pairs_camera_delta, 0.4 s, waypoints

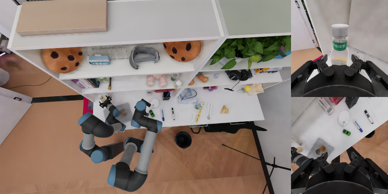R -36 140 1232, -2 28 96, 82 55 -14, 85. L -482 24 1497, -67 -49 56, 69 -70 20, 85. Camera 1553, 0 -28 -96

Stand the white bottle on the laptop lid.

L: position x=+0 y=-2 z=+1 rotation rx=+0.0 ry=+0.3 rz=-0.6 grip=-41
